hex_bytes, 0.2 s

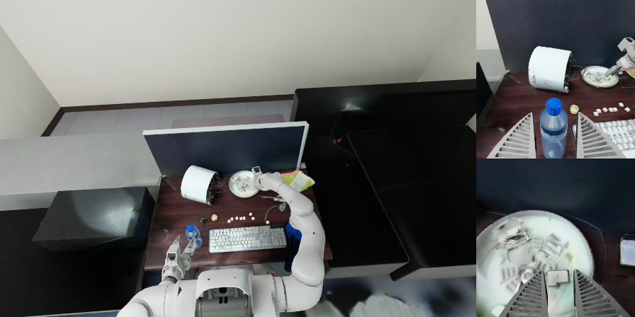R 67 1297 874, -17 84 52, 95 0 31, 41. L -270 1083 424, 3 50 86, 100 0 -3, 60. Camera 1339, -2 76 65, 100 3 0

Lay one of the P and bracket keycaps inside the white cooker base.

7EC8037288227E2796A758008008008008008007C1
